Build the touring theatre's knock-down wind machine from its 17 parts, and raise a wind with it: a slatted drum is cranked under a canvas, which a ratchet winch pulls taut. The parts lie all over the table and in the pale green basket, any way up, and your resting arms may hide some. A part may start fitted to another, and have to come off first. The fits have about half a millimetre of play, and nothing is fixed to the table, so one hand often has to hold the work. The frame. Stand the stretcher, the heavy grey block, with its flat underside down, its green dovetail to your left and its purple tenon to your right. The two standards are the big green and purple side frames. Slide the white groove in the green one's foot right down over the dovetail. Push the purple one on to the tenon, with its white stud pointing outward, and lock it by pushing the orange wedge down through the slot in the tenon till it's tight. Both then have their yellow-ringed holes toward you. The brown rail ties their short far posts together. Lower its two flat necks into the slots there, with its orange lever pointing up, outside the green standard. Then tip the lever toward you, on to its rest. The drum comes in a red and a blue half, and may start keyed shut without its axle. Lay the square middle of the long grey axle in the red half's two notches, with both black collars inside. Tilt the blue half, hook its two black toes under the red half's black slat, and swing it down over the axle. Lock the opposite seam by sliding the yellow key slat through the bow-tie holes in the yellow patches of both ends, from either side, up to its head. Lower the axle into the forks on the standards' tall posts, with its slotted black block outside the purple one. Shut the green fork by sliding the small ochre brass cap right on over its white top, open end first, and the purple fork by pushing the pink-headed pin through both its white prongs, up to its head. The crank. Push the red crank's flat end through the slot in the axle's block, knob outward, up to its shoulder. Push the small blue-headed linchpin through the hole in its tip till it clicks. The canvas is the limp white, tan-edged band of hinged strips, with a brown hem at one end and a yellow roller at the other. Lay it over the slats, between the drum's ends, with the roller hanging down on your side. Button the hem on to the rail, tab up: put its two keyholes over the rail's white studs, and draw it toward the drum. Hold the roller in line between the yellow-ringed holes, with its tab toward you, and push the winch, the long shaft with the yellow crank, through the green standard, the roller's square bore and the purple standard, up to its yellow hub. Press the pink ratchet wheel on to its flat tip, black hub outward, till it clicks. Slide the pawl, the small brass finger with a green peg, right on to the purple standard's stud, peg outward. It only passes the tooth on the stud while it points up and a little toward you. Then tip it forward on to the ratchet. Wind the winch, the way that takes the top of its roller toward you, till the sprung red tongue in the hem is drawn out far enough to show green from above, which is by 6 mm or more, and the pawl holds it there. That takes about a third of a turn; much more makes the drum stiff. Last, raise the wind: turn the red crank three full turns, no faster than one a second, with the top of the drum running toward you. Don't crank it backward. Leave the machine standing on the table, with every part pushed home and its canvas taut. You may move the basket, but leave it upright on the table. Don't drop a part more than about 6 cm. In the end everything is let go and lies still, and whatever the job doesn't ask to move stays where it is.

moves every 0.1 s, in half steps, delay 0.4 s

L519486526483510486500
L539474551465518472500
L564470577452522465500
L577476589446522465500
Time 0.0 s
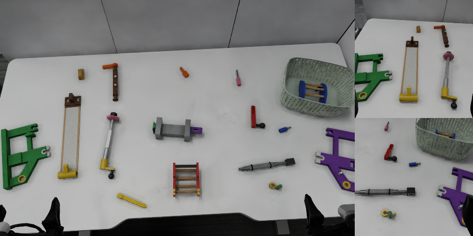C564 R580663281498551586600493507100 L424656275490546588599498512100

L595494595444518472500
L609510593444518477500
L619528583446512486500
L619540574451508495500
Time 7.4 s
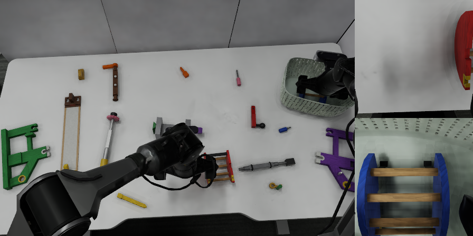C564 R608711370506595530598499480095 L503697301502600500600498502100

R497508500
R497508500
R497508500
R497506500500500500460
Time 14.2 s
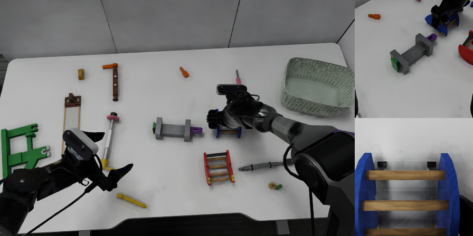C564 R539716347502596529600499497083 L462671310559560554568499427100

R535434473493514504500
R573460469482534507500
R606480467474550509500
R627494457466562513500
R627498449465566517500
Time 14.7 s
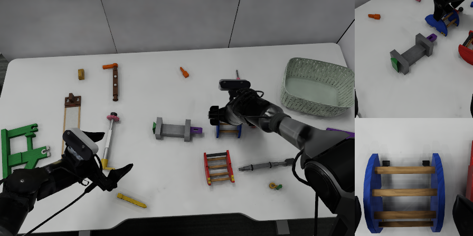C564 R540707346502595530600499495083 L462671310559560554568499427100

R617498439463568521500
R606496436464568526500
R590498433465566527475
R580502431466566532475
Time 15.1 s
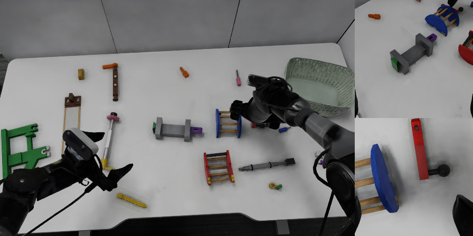C564 R559703340503599514593502463083 L462671310559560554568499427100

R566508433468566533488
R556512433468566536500
R546510437472566538500
R540510439473566539500
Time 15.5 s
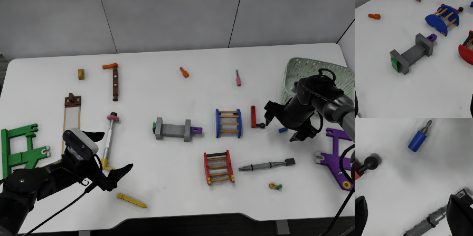C564 R576703331492600496572503430059 L462671310559560554568499427100

R532506446476566542500
R528502452477566544500
R512500468483544533500
R500500482490522519500
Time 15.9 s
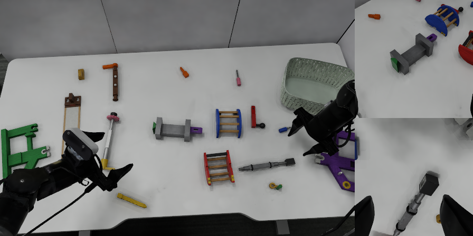C564 R585704322473596489545502411059 L462671310559560554568499427100

R489500491495508510500
R488500492495504507500
R489500494495504507500
R491498492497504505500
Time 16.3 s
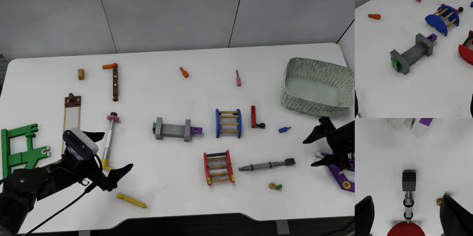C564 R591705316453588492514498401059 L462671310559560554568499427100

R492500494497502505500
R496500495
hold
hold
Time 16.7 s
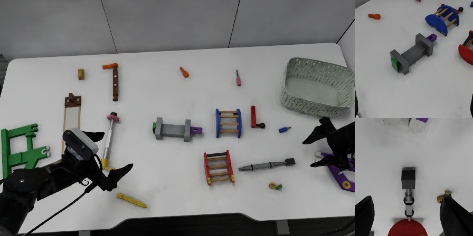C564 R590704316451587492513498401059 L462671310559560554568499427100

hold
hold
hold
R487522500502500499481
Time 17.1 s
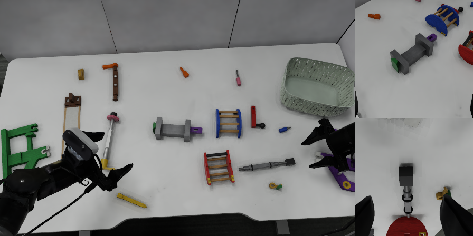C564 R590704315450586491512497401059 L462671310559560554568499427100

R476540502502498499481
R479540503503498497491
R480538507
R481534506
R483534504
R485530505
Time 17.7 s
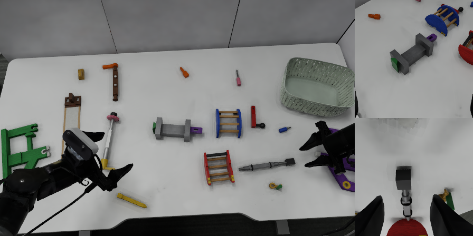C564 R588708314449585490511495401041 L462671310559560554568499427100

R488524505
R488520505
R490518503
R490518503
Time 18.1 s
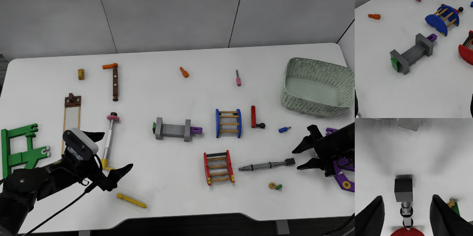C564 R584714314449586491511496401041 L462671310559560554568499427100

R490520503
R493516504
R495510504
R498506504
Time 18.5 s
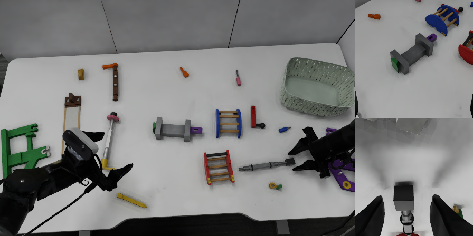C564 R583716314449586491511496401041 L462671310559560554568499427100

R498504504
R500504503
hold
hold
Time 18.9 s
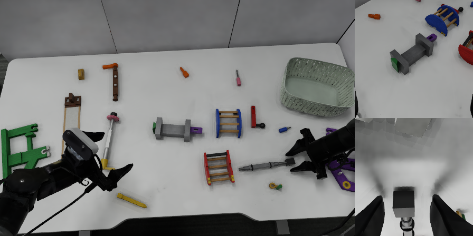C564 R582718314449586491511496401041 L462671310559560554568499427100

R498500501500500500460
R500500500500500500460
R500500500500500500476
R500500500500500500483
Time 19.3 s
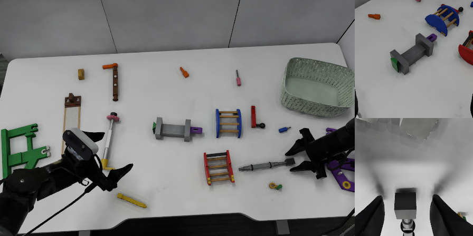C564 R582718315450586491512497401041 L462671310559560554568499427100

R500500500500500500483
R500500500500500500483
hold
hold
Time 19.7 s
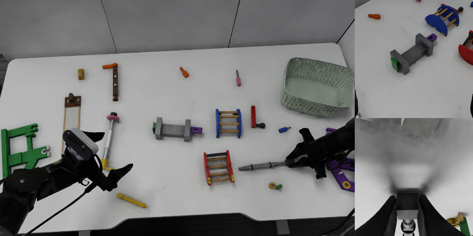C564 R582718315450586491512497401018 L462671310559560554568499427100

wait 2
R500474500
R498448501
R477420501503502500490
R459400504
R439412502504502499490
R431430499
R428444499503502500490
R420458493
R415468486500506503490
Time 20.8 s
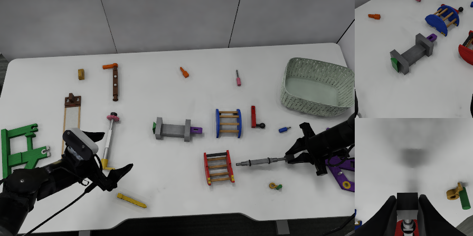C564 R577708315450586493512499401018 L462671310559560554568499427100

R419476485500506503490
R447482493501506502490
R459498496501506502490
R465508496500506500490
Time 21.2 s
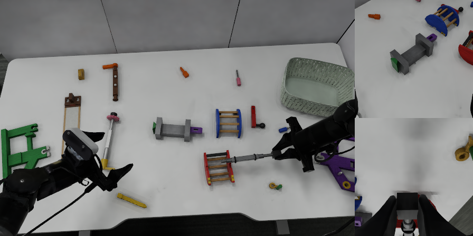C564 R563699314451587494513500401018 L462671310559560554568499427100

R465514496
R470512496
R477510498497504500490
R487512500
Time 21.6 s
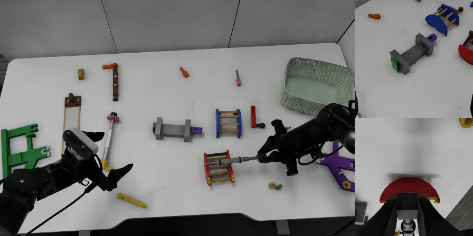C564 R554699312451587494511499401018 L462671310559560554568499427100

R494514502
R497514503
R497516503
R497516503
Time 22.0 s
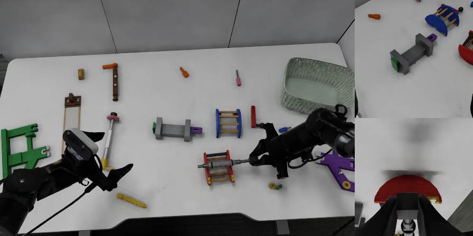C564 R551701311451587494511499401018 L462671310559560554568499427100

R497512503
R498506501
hold
hold
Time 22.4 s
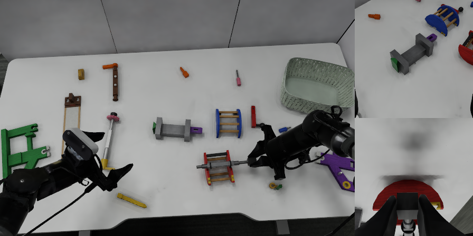C564 R550705311451587493509498400018 L462671310559560554568499427100

hold
hold
hold
R500502503
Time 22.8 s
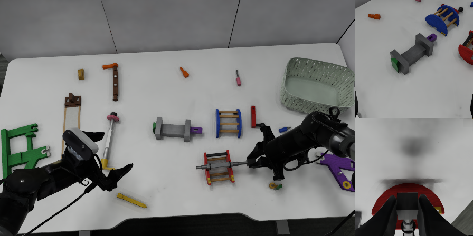C564 R550706311451587494509498400018 L462671310559560554568499427100

R503508503501500502490
R503510503
R501510502
R501510502
R503510500
R503510500
R503508500
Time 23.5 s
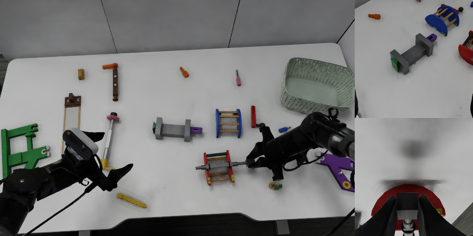C564 R550707311450587494510498401018 L462671310559560554568499427100

R503508500
R504510502
R501508502
R503504500
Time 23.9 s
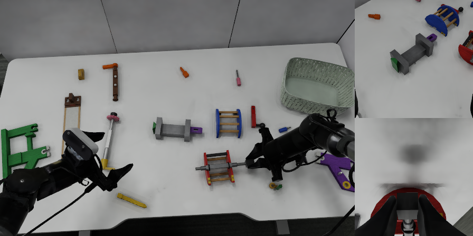C564 R549708311450587494510499401018 L462671310559560554568499427100

R504502502
R504502502
R504502502
R504502502
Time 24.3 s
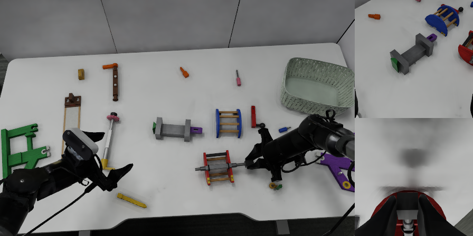C564 R549709311450586494510499401018 L462671310559560554568499427100

R504502502
R504502502
R504502502
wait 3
L520508499480504501500
L540514497461508504500
L547522499450506509500
L545532501445502513500
L539540503446496520500
L535538507451494523500
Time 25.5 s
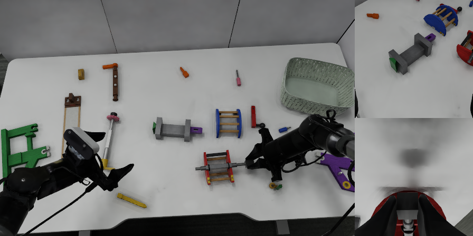C564 R550709311450586494510498400018 L464670310559562551567497426100

L530540514459488530500
L527540516463484534500
L528538523470478536500
L527534532479474537500
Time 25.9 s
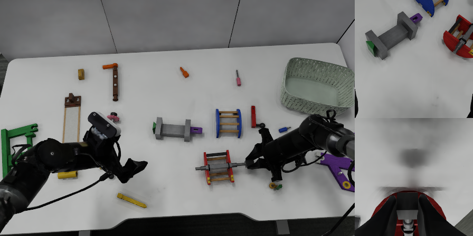C564 R550709311450586494509498400018 L472676311553580528568479430100

L531534539487470537500
L533532545496468538500
L540536550504466536500
L546538553512464535500
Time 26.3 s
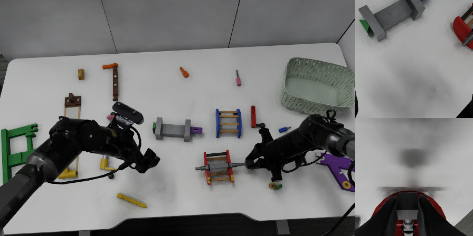C564 R550709311450586494509498400018 L476681314537591518577480439100

L557540554520464530500
L564540556528464526500
L578536554537466518500
L588532551542466512500
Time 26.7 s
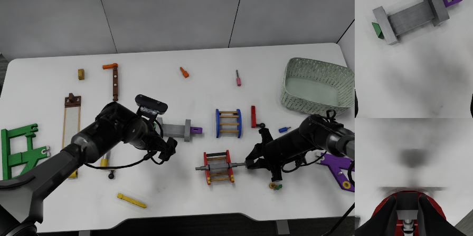C564 R550709311450586494509498400018 L483686321515597520589495454100

L603526543547470502500
L611522537550472497500
L623518526553476488500
L631516517557480480500
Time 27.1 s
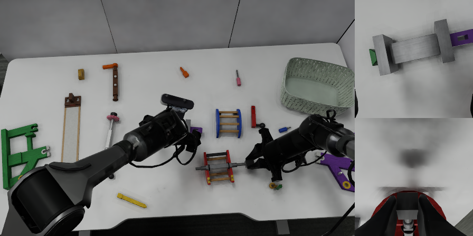C564 R550709311450586494509498400018 L497694330496592539596515476100

L639512499556486470500
L594504496539492477500
L547496499522496489500
L512492505510498497500
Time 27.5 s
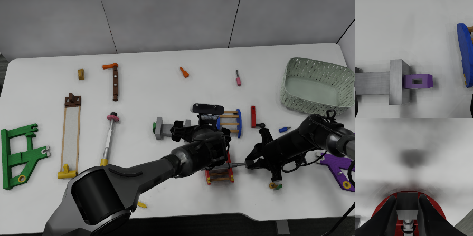C564 R550709311450586494509498400018 L515698334493581559598515491100

L498492510506498500500
L495494510504496502500
L495496510
L497496508
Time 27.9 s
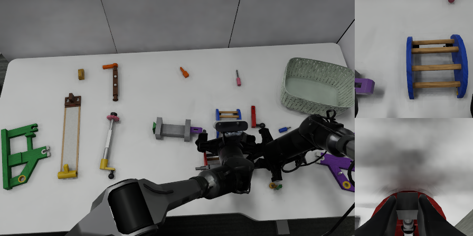C564 R550709311450586494509498400018 L530701332499569572600505496100

L497500505
hold
hold
hold
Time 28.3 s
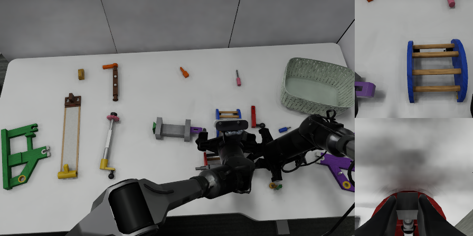C564 R550709311450586494509498400018 L530700333498568573600505497100

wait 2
L488492523506500495500
L478486548512500490500
L478484564514500488500
L488480569514502488500
L505480567508504491500
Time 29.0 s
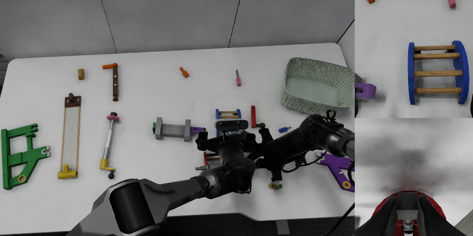C564 R550709311450586494509498400018 L530700334498567574600505498100

L518484567505504493500
L531496558
L536510548
L539524533
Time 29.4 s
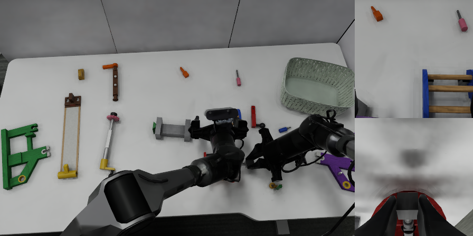C564 R550709311450586494509498400018 L525698346499561579600500501100

L541532523
L533538508
L527540501
L520540493
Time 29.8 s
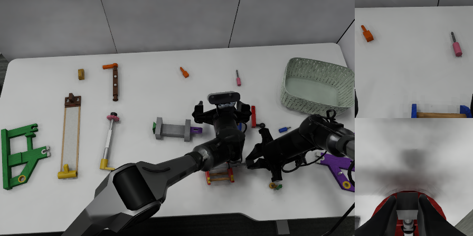C564 R550709311450586494509498400018 L529698355501559581600498500100

L518536487
L517524486
L517518483
L517514483
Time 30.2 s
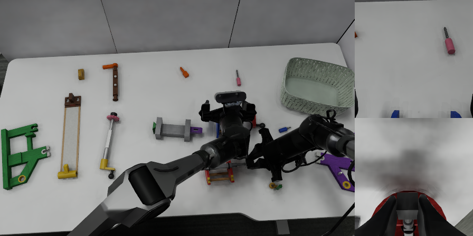C564 R550709311450586494509498400018 L534704358501560580600499499100

L515514484
L514512485
L513512484
L513514484
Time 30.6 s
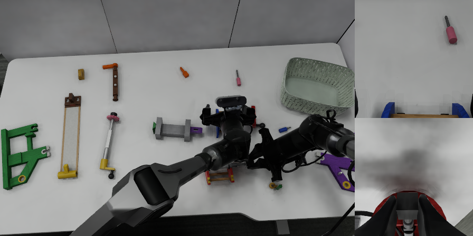C564 R550709311450586494509498400018 L535709357501561579600499500100

L511516482
L511516482498504501494
L511512485498504501494
L511508488
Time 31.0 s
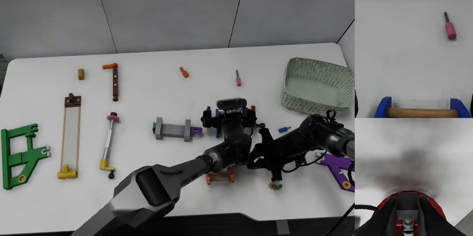C564 R550709311450586494509498400018 L535710356501560580600499500100

L511504488
L509502489
L511502488
L508502491
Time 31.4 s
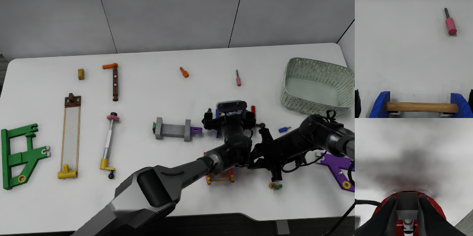C564 R550709311450586494509498400018 L535712355500560580600499500095

L506502495
L503500497499502498460
L503498500499502498460
L502498499500502500460
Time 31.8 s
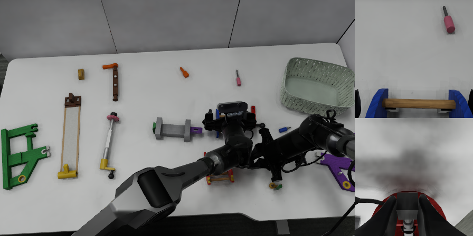C564 R550709311450586494509498400018 L536712355501561580600499500095

L500496500502500499460
L500498500500500500460
L501498502500500500460
hold
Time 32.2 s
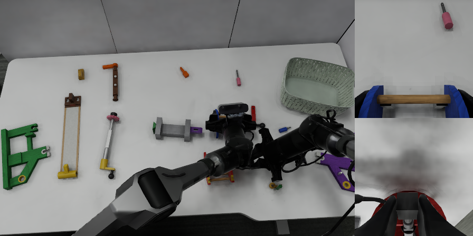C564 R550709311450586494509498400018 L536713354501561579600499499072

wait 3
L494482508
L486468515
L475454514
L464446510
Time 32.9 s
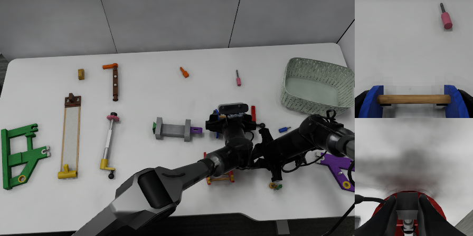C564 R550709311450586494509498400018 L537713354502561579600499499072

L455446499
L451448489
L454450471
L461450455
